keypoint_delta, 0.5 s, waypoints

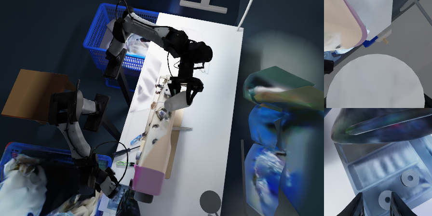R -213 1044 -2, 54 74 -40, -63 5 -77, 29. L 76 738 305, -13 34 -93, 75 -58 -32, 63. Camera 1064, 0 94 35, 100 0 0

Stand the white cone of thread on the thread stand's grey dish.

R522337552502482465477484468 L500500500483513507517487493
